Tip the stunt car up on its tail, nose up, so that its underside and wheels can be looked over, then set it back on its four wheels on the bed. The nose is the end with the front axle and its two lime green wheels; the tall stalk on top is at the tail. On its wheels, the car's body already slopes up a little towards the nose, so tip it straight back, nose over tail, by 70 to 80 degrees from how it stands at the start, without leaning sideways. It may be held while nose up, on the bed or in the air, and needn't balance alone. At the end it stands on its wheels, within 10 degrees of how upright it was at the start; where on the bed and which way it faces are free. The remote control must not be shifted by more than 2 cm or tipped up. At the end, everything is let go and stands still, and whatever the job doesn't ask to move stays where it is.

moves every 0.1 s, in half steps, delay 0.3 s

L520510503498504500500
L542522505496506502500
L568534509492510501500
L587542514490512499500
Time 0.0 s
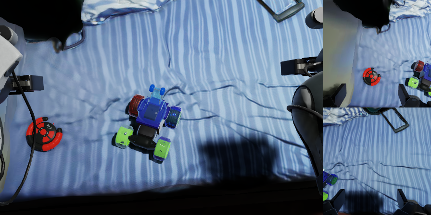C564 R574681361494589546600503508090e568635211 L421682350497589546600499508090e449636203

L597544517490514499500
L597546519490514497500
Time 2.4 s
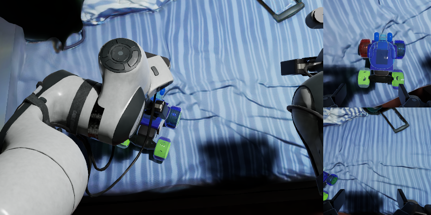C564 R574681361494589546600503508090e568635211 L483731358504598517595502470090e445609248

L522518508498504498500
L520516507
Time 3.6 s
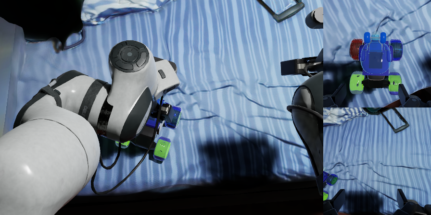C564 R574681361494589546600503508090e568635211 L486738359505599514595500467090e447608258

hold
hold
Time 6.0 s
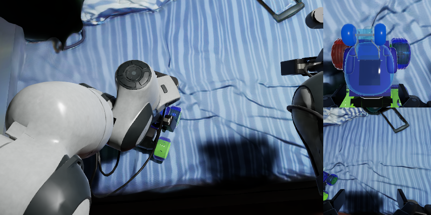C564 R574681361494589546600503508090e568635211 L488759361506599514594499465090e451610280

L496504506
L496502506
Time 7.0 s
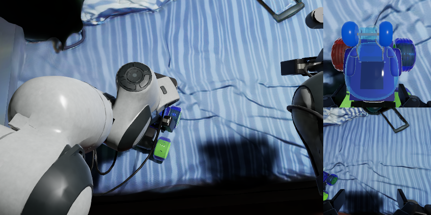C564 R574681361494589546600503508090e568635211 L488761361505599514594500466090e451610283

L500500500500500500460
L500500500500500500460
L500500500500500500460
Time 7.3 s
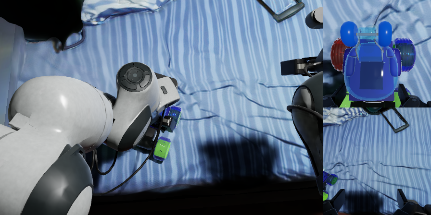C564 R574681361494589546600503508090e568635211 L488761361505599514594500466090e451610283

L500500498500500500460
L500500498500500500460
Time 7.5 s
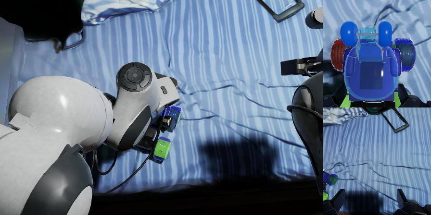C564 R574681361494589546600503508090e568635211 L488761361505599514594500466082e451610283

L500500498500500500460
L500498498
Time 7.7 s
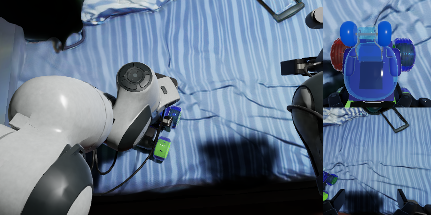C564 R574681361494589546600503508090e568635211 L488761362505599514594500466076e451610283

L500498498
L500498498
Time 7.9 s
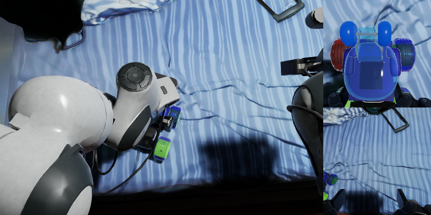C564 R574681361494589546600503508090e568635211 L488761362505599514594500466076e451610283

L500498498
L500484498
L500470498
L498458498490500503490
L498446498481500507490
L498436496467502512490
L502432498461502513490
L506432500455502513490
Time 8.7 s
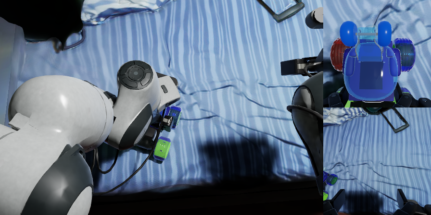C564 R574681361494589546600503508090e568635211 L488761361504599511594500467076e451610283

L510438503453502513490
L514450505449502510490
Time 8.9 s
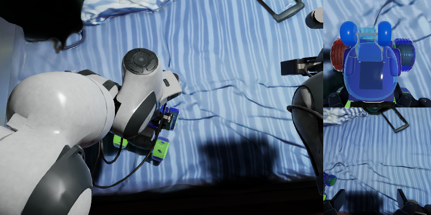C564 R574681361494589546600503508090e568635211 L486758360499600502594501467076e451610283

L516464505447502510490
L516474507445502510490
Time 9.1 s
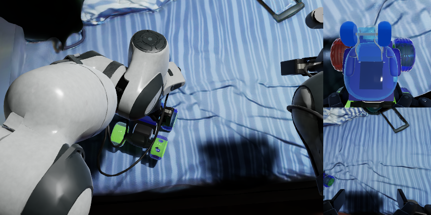C564 R574681361494589546600503508090e568635211 L485753359494599492594503467076e451610283

L515478509443502510490
L513480509443502512490
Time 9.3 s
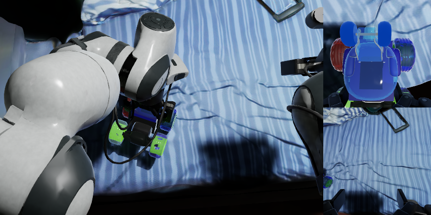C564 R574681361494589546600503508090e568635211 L485749359489597480594504467076e452611287

L513478511443502512490
L511478511443504514490
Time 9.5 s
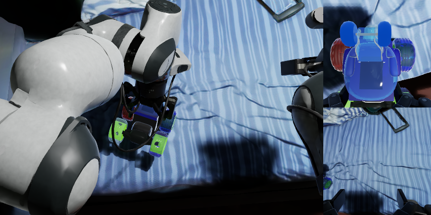C564 R574681361494589546600503508090e568635211 L485747358486593467595503468076e453614294

L511476509445504516490
L513476509445504516490
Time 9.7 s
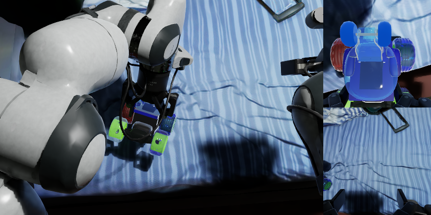C564 R574681361494589546600503508090e568635211 L485746358483587454595502468076e454618302

L516476507445504516490
L516476507445504518490
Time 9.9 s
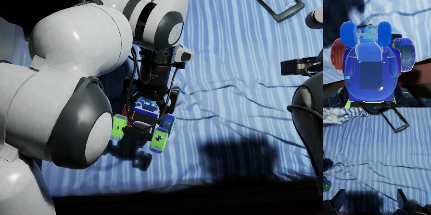C564 R574681361494589546600503508090e568635211 L485745358480579443595501468076e455624310

L516478507445504518490
L516478507453504515490
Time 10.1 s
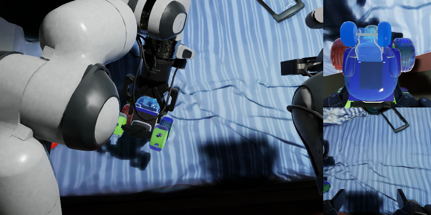C564 R574681361494589546600503508090e568635211 L485745357477570433595501468076e457630318

L516480507459504511490
L514478507473504506490
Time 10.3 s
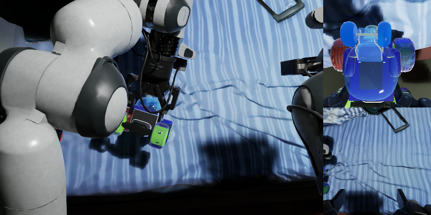C564 R574681361494589546600503508090e568635211 L485744357474559424595501468076e459638325

L512472505484504503490
L512466503490504501490
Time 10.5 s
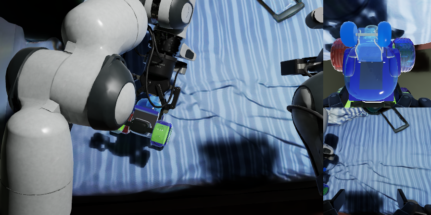C564 R574681361494589546600503508090e568635211 L485744357471549418595501468076e461647331

L510460499494504500490
L508460497494504500490
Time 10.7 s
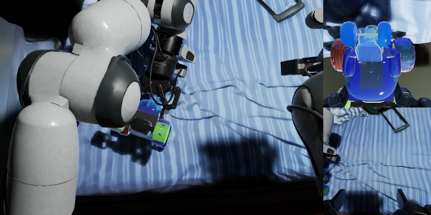C564 R574681361494589546600503508090e568635211 L485745358471543415595501468076e462653334

L508468495494504498490
L505480492
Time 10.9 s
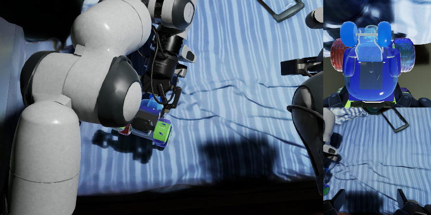C564 R574681361494589546600503508090e568635211 L486745359471542414595501468076e463654335

L503490492
L500496494
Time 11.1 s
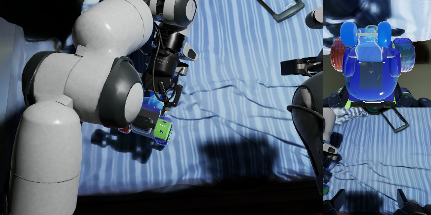C564 R574681361494589546600503508090e568635211 L486743359469541414594502467076e464655335

L498498496
L500498496
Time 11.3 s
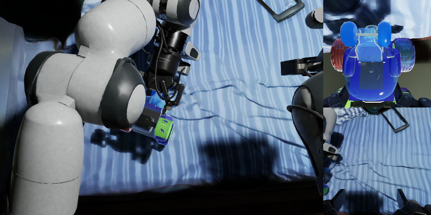C564 R574681361494589546600503508090e568635211 L487741359468541414594502466076e464655334

L502498494
L502498494
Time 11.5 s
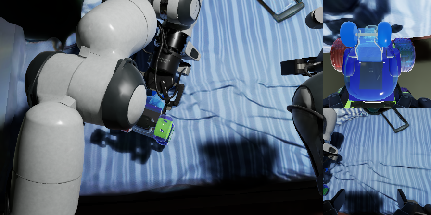C564 R574681361494589546600503508090e568635211 L486741359468540414594501465076e465655334

L502498494
L500498496
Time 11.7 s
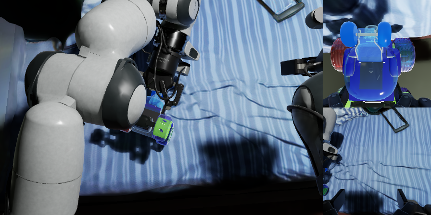C564 R574681361494589546600503508090e568635211 L486741359468540414594500466076e465655334

L498498496
L498498496
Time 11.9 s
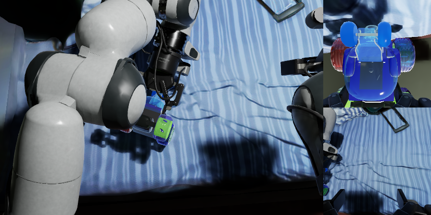C564 R574681361494589546600503508090e568635211 L487741359469540414594500466076e465655334

hold
hold
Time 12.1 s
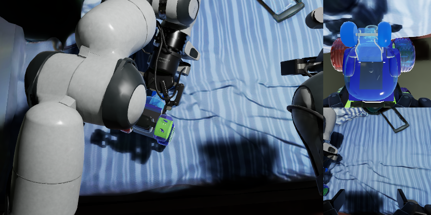C564 R574681361494589546600503508090e568635211 L487741359469540414594499466076e465655334

hold
hold
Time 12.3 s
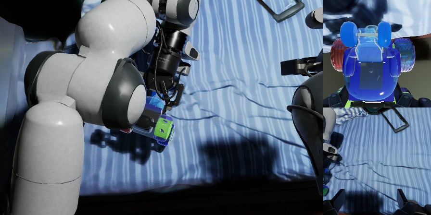C564 R574681361494589546600503508090e568635211 L487741358469540414594500466076e464654334

L500504502
L502504502
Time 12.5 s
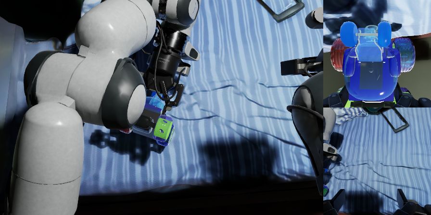C564 R574681361494589546600503508090e568635211 L487740358469540414594500466076e464654334

L502504502
L504504502
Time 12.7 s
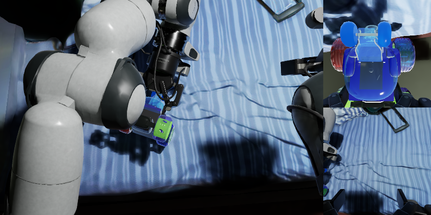C564 R574681361494589546600503508090e568635211 L486740358469540414594500466076e464654334

L504504502
L504502500
L502502502510500499490
L500500502518500495490
L498498500531500490490
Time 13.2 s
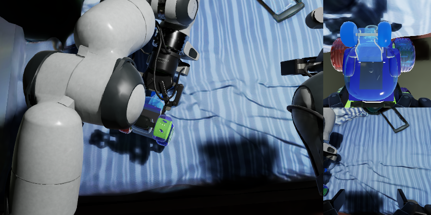C564 R574681361494589546600503508090e568635211 L486741358469540414594499466076e464654334

L494492498541500487490
L490488493547500485490
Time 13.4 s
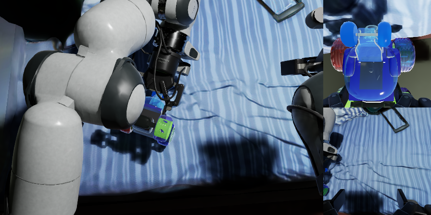C564 R574681361494589546600503508090e568635211 L487742359470542414594499466076e464653334

L487486489549500485490
L485488487549502485490
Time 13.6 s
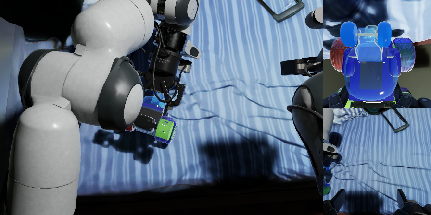C564 R574681361494589546600503508090e568635211 L488743360472550418594499467076e463649332

L485494485547502483490
L487498487547504483490
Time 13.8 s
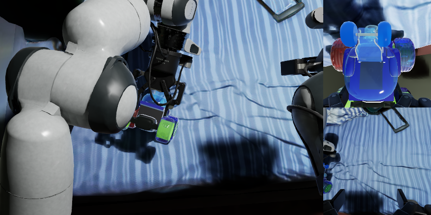C564 R574681361494589546600503508090e568635211 L489744361474560425595499467076e461641327

L489502489547504481490
L493504491549504481490
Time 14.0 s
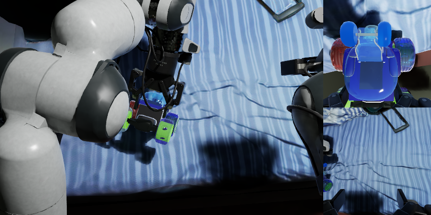C564 R574681361494589546600503508090e568635211 L488743361477571433595500468076e459632320

L494502496549502481490
L494502498551502482490
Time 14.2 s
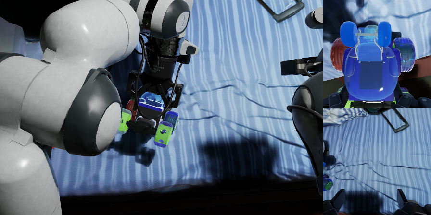C564 R574681361494589546600503508090e568635211 L488744360480579442595500468076e457625312

L496500500551504482490
L496500502551504482490
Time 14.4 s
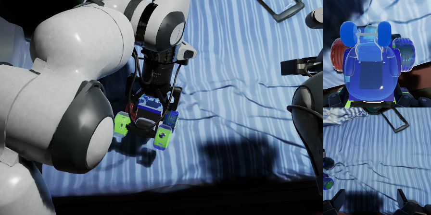C564 R574681361494589546600503508090e568635211 L488746360484586452595500468076e455620305

L498498504551506482490
L500498506551506482490
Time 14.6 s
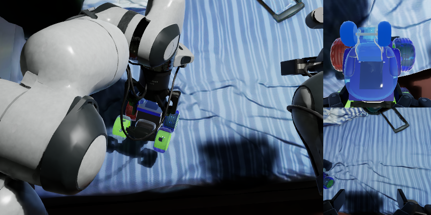C564 R574681361494589546600503508090e568635211 L488748360488592464595500469076e454616298

L501498508551506482490
L501500510547506483490
